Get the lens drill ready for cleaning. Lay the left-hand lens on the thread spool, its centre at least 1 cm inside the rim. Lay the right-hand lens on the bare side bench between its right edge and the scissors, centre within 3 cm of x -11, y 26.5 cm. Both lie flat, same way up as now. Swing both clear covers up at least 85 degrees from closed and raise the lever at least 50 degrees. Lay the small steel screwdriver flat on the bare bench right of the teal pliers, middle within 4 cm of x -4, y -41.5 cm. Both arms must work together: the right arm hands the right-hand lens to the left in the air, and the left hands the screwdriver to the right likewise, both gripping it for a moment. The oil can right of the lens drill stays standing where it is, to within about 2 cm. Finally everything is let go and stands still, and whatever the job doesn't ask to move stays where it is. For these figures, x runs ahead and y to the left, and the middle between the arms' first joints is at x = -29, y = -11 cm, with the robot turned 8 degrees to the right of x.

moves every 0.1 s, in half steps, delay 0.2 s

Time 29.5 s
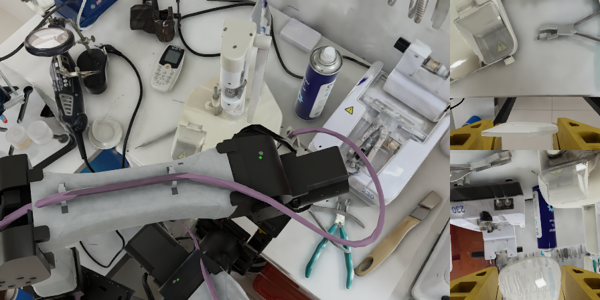C568 R510674296555542572422493562046 L511670297507597524577509437047

hold
hold
R498502501501500502528
R498502501501500502528
R498502499498500501516
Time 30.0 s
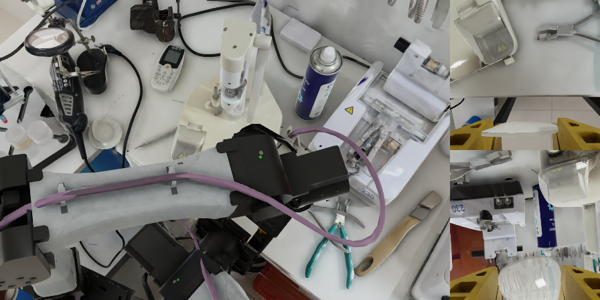C568 R510673296555542573422493562052 L512670297508597523577509437047

L496508501
L494510502
L494510502
R484500473499502502500 L494510502
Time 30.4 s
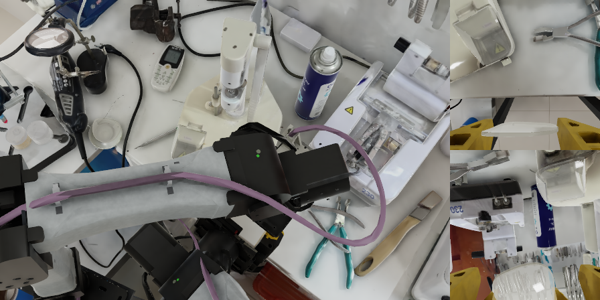C568 R510673297554542573422492562074 L512668297510597523578507437047

R466496449 L496510501
R469498453499502502500 L496510501
R498506465500510508500 L475500520
R529512477501520516500 L453490539
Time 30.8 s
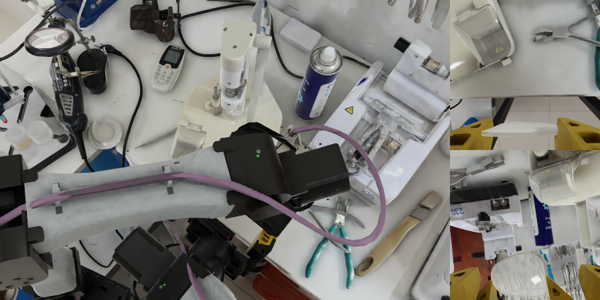C568 R505672294552543574422488561074 L512668297510597523578507437047

R533512484502520520500 L445482547
R530512489503520524500 L438476552505508503500
R528512490506520527500 L437482548506516507500
R528514490506518527500 L436494544507520510500
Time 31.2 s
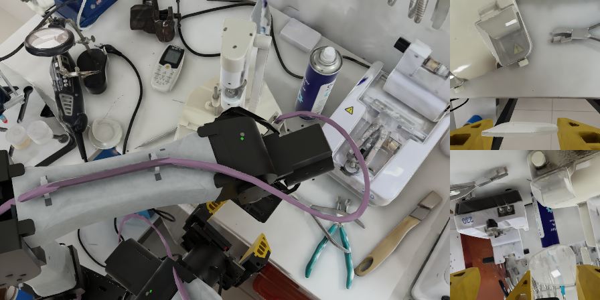C568 R505673291553546571428481566074 L506668303508597524579509439047

R528516490507520529500 L431504547509524516500
R525516493507520531500 L429512548512528519500
R521516494507518531500 L435512548513530521500
R521516494507518531500 L432512547513532523500
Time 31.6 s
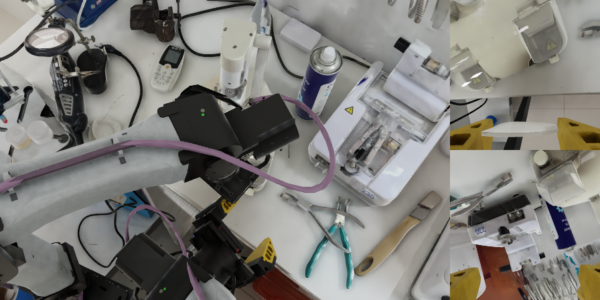C568 R509674290552552567439467572074 L494668311504596526573515433047

R524512495510522533500 L421518542511534530500
R518514497509520531500 L428514538512532528500
R515516495510520533500 L428510540512532526500
R515518495510520535500 L428510540512534526500
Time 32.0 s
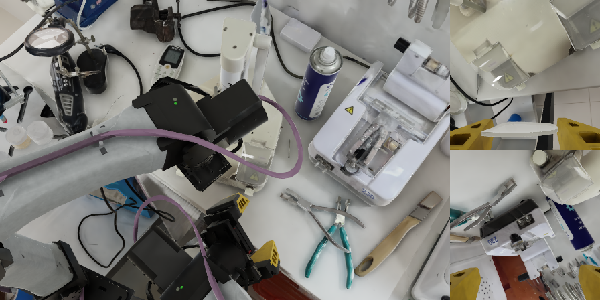C568 R511674290550557565451457576074 L484671317497596529563525426047

R513516496510518533500 L434510536509530524500
R512514497510518535500 L430512531508532527500
R512516497511520536500 L427512530507532529500
R510516497510518533500 L435510525505530526500
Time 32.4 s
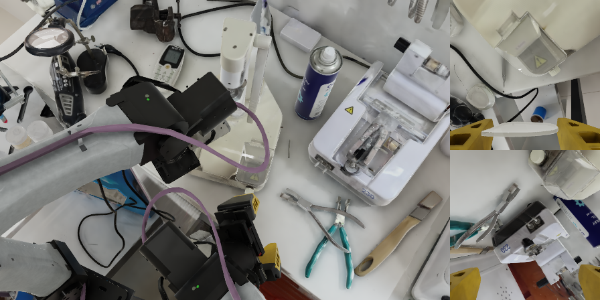C568 R514676290547562563467447578074 L471675322488594533547535419047

R510514497512518534500 L430510523504530528500
R508514500513520536500 L427512520501532531500
R506514500512518532500 L434510517500528527500
R504512501512518534500 L431512512498528530500
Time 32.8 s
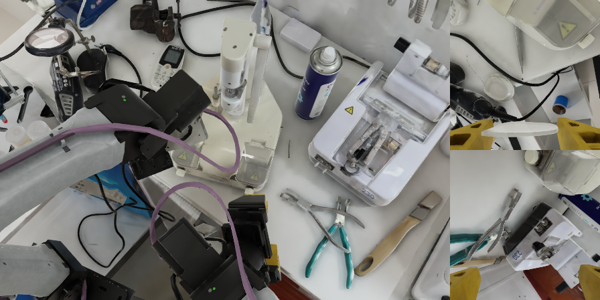C568 R516677289543566562483439577074 L459678324480591535531540414047

R504514501513520538500 L426514509497530532500
R504512501510518535500 L435512507498526528500
R503510503513520536500 L432512503494526531500
R499510504514520540500 L430512502493528531500
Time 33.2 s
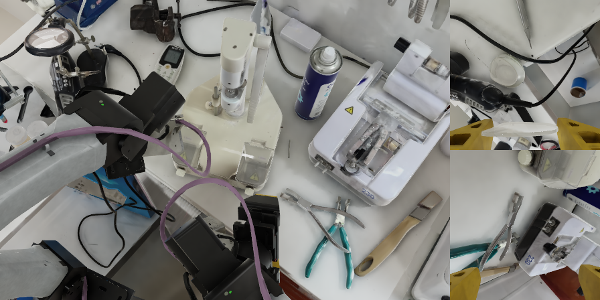C568 R517677289539569561498434575074 L449681325472589535517541410047

R499512502512516534500 L437510500493524527500
R497510505515518535500 L434512494489524528500
R495510510516520539500 L430514489486528531500
R495510510514518533500 L441512490487522527500
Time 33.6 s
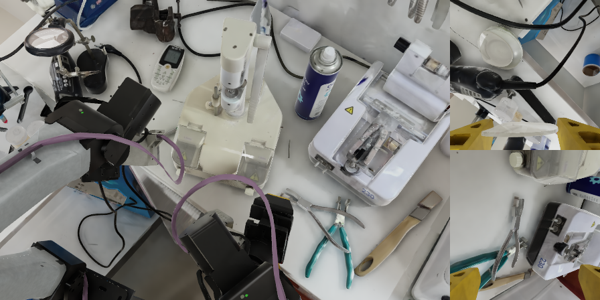C568 R518678289533572561517431571074 L437684324463586534500537407047

R493510512515520537500 L437512485484524530500
R488508516518520541500 L434514482482526532500
R491508513515518535500 L443512483485520527500
R487506519518518539500 L441514476479522529500
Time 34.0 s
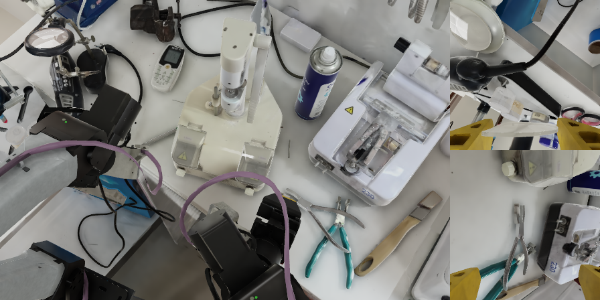C568 R518679290529573562534432565074 L427687321455583532487529405047

R484506523519520542500 L438514474475524530500
R487506519516518535500 L450512477480520525500
R483506522517518537500 L447520474478520525500
R481506527518520541500 L445528475476522526500
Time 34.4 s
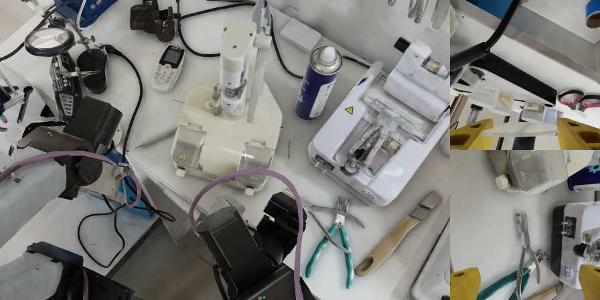C568 R517680292524573564548434558074 L419690317448581528477519404047

R484506523516518535500 L450526477480516523500
R481506528518520539500 L457538490484514517500
R478510531519522542500 L464548506491512511500
R476514538520526548500 L465562508494508508500
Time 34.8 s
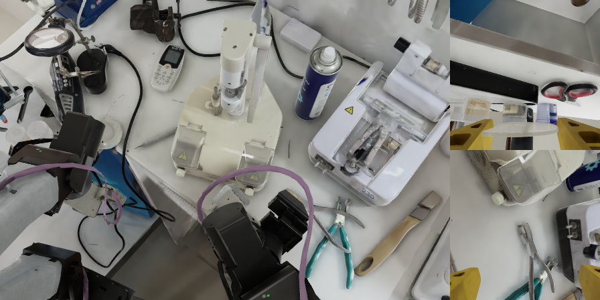C568 R515680295518572567564440548074 L411695312441578523468503405047

R473516541522526552500 L470564511498508507500
R469512544522526554500 L481546520505508503500
R470508546523528556500 L489530526509506502500
R470506548523528556500 L497512526509506502500
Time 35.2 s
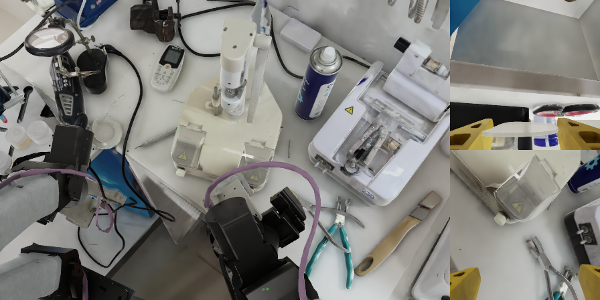C568 R513682299513571569578450537074 L406705310439577519467497406047

R470504546523526556500 L501506518506504500500
R477502536519518542500 L500502508
R479500533518516541500
R482498530518516539500 L499504498
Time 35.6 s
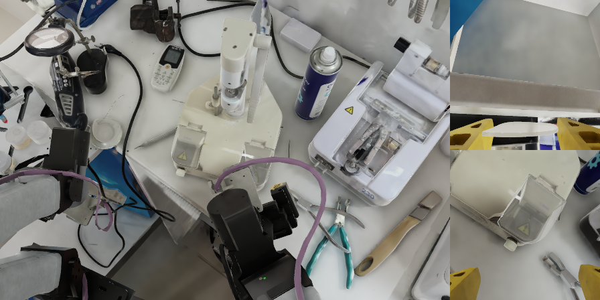C568 R510684304507569572592467522074 L405707313439576523465501406047

R484500530515516537500 L499504496
R486502523513512530500 L499504496
R486500523512510528500 L499504496
R488500522513510530500 L499502496
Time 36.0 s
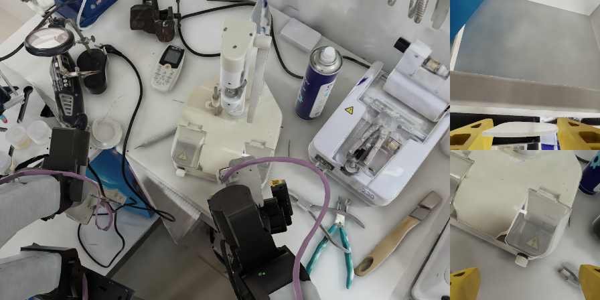C568 R508684308502565576598482513074 L405707313439576524464501407047

R488502524513512531500
R488502522513512530500
R491500517511508522500
R493496512509504516500
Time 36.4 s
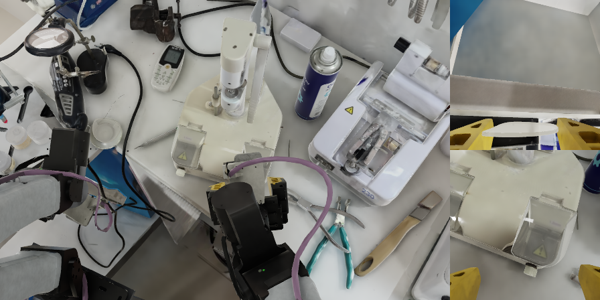C568 R507685310499564577599492508074 L405708313439576523464500407047

R496496509508502512500
R496498507507502508500
R498498507506502507500
R497500505506500505500
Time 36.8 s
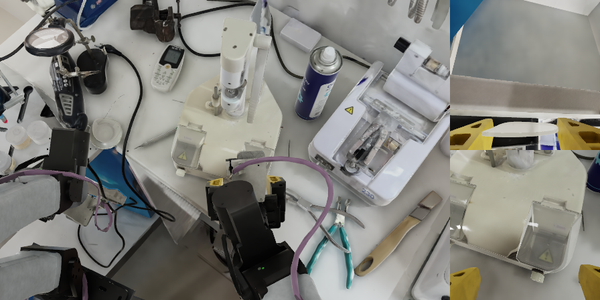C568 R506684311498562578600497505074 L405708313439576523464500407047

R497498505
hold
hold
hold
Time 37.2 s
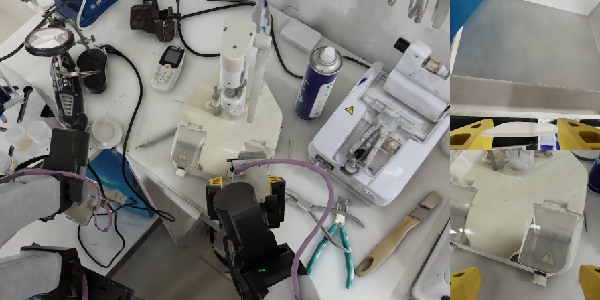C568 R506684311496560580600500505074 L405708313439576523464500407047

hold
hold
hold
R516524497499504498500 L501500502500500500514
R530546495499510498500 L500500500500500500507
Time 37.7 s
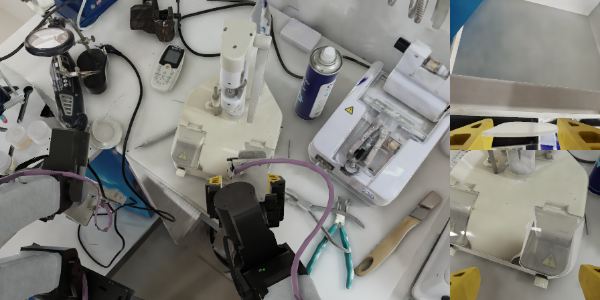C568 R505684312496560580600500505074 L405708313439576524464500407047

R532558501499508498500 L508478500
R524552510 L518456499499498498500
R512526526507502502500 L535444504500492485500
R503512530509500504500 L548444509499484475500
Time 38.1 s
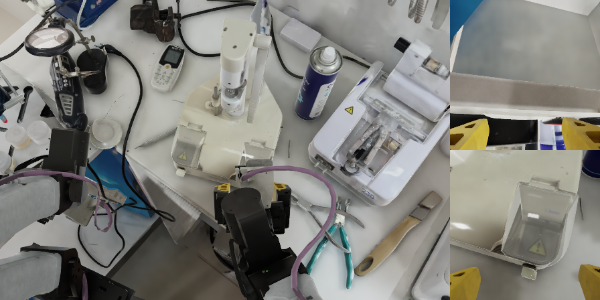C568 R510693310500563578600499501074 L405706313439576524464501407055

R498502530509498502500 L557458502494476466500
R498496528506496500500 L565468495492472459500
R497490526506496500500 L569474494491468455500
R497486526506498500500 L572474496490466453500
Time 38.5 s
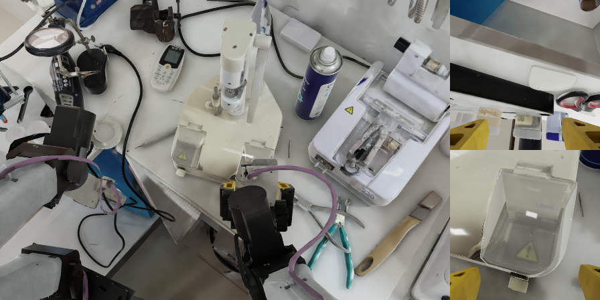C568 R512698313501562578600499499074 L412697318447581525470509405055

R494484523506498500500 L573478499492466450500
R493484519506496500500 L575480501492468450500
R494484516506498500500 L576486503494468450500
R494486514 L578488508494468450500
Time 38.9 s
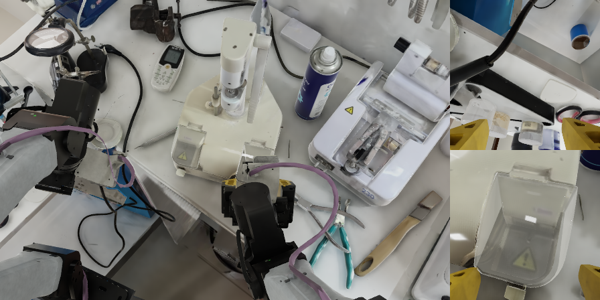C568 R512698315501562578600500500074 L421692321464591518487514402055

R496486514 L577494515496468449500
R496486514 L577496521496468449500
R496486514 L577502527497468449500
R497488511 L576504532499470448500
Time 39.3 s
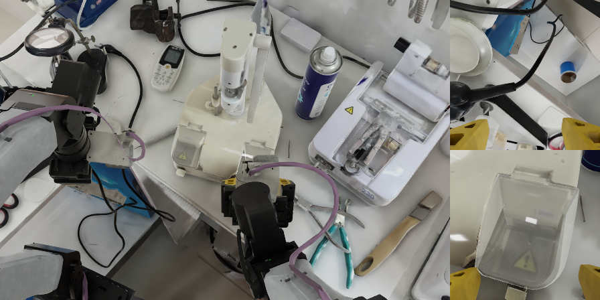C568 R512698315500562579600500500074 L431690323483598514504515401055

R499496504 L576510540501468448500
L575512549503468447500
R501504496 L572512554504470449500
R501504498 L566508554507472452500
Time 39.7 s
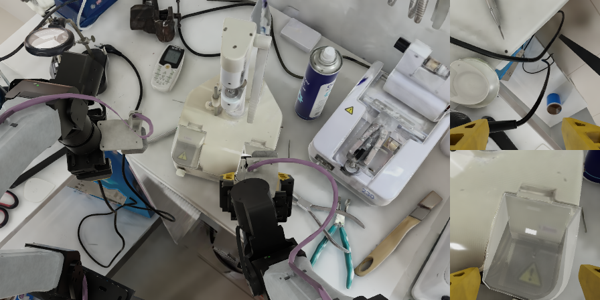C568 R511696317499559580600500501074 L440692326503599511521510403055

R501504498 L558502550507476458500
R501504498 L544498537506484469500
R501502498 L538500530505486474500
R501502498 L533502526503488476500
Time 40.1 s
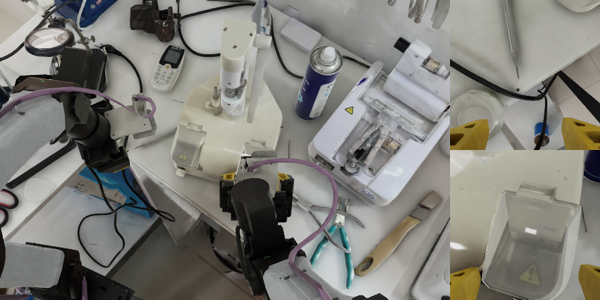C568 R511696317499560580600500501074 L447695331520597513535506406055

L531506522501488477500
L528508519500490479500
L527510515498490480500
L528508517498490480500
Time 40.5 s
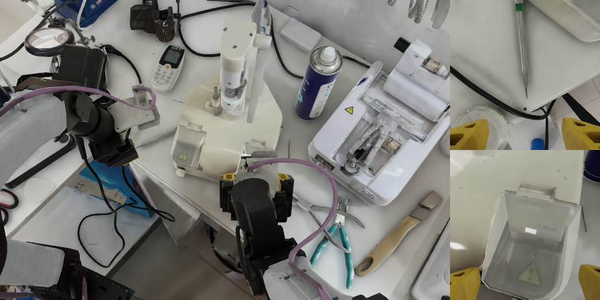C568 R511696317500560580600500500074 L451695334528595517540505409055

L527508515498492480500
L522506512499494484500
L517504508499496488500
L514502506500498492500
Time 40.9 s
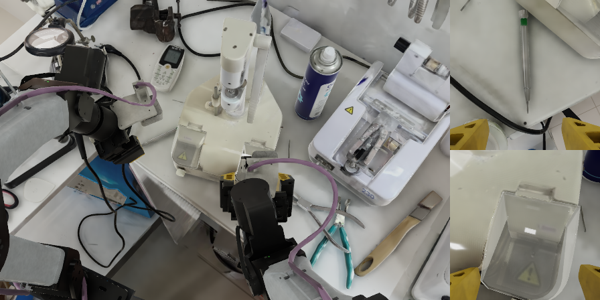C568 R512696317500560580600500500074 L453696336534592518544502410055

L512502505498498492500
L511502503498498492500
L511502503498500492500
L509502502
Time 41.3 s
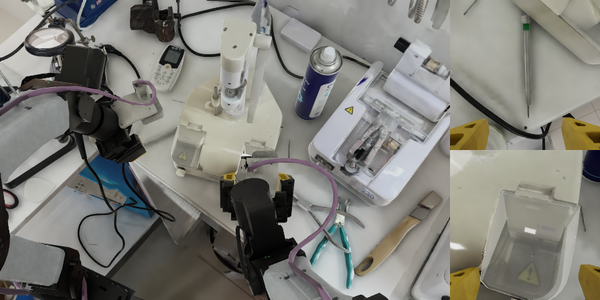C568 R512696317500560580600500500074 L454696337535592519545501411055

L505500503
hold
hold
hold
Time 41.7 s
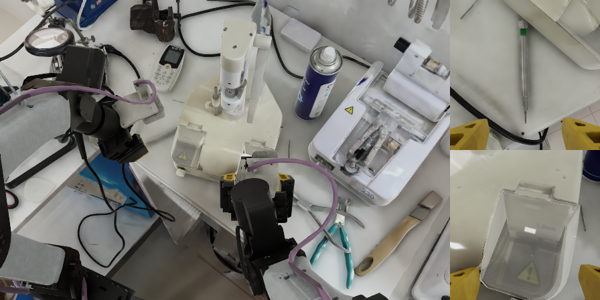C568 R512697317500560580600500500074 L455697337537591518545499411055

hold
R494500500500500500494 L503504503501500502494
R485500500500500500494 L505510503501500502494
R490500501500500500488 L507516504502500501488
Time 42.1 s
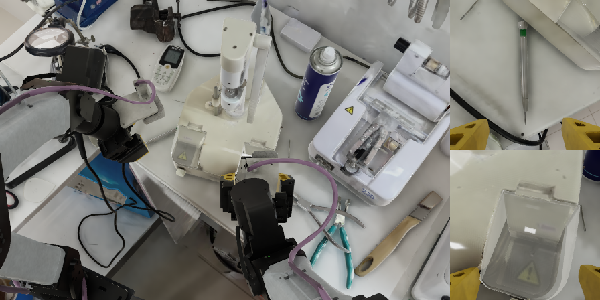C568 R512697317500560580600500500072 L455697337537591518545499411052

R492500502500500500488 L506518505502500501488
R497498505501502502488 L506520500501500502488
R499498504501502502493 L508522500501500502488
R497494503497502503494 L510522499501500502488
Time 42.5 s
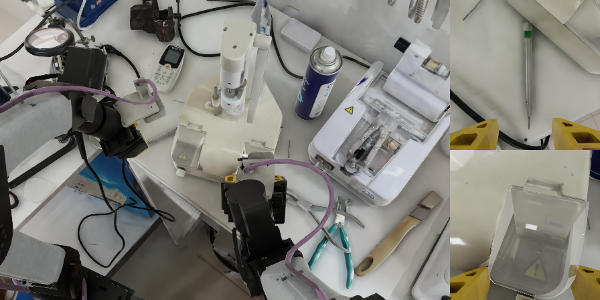C568 R510697316499560580600499501059 L455698338538591519546499411038

R494490502493502506494 L510522499501500502492
R493480498484502511504 L511528501
R493472496480502516500 L514534504
R490472495484500515500 L509528502
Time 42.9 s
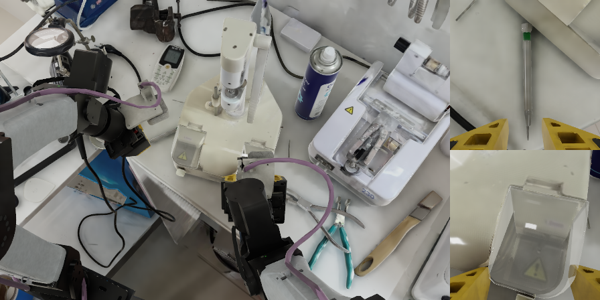C568 R510697316500563578600499500059 L457702338538591519547499412024

R490468495485500519500 L507522502
R491464496485502521500 L505516503
R489460497484502523500 L505516503
R491462496487504520500 L504514499
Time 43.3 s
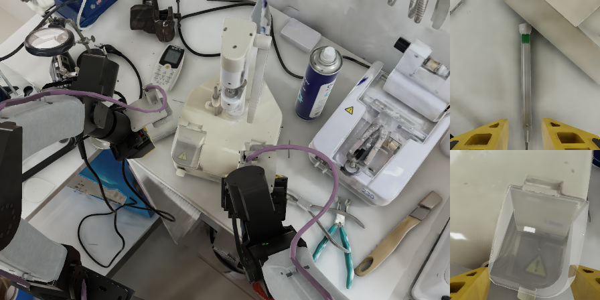C568 R510695316498570571600503500059 L458705339539590519547498412024

R491462498489504520500 L501512498
R492460500490506522500 L501512498
R492458500490506522500 L501514496
R492456500490506522500 L500514494500500506500
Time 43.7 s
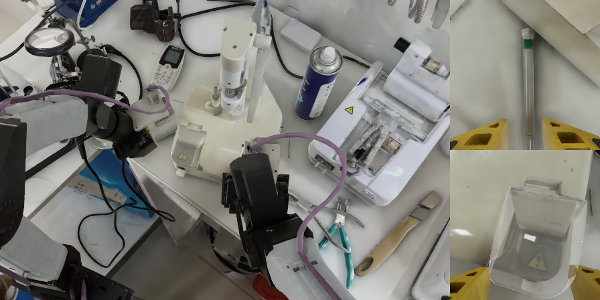C568 R510693315495576565600508499059 L459706340539590519547499412024

R492460502495506518500 L498512494500500506500
R492466502500506515500 L496510495500500506500
R492468502504504513500 L496508495500500506500
R493470504504504513500 L496508495500500506500
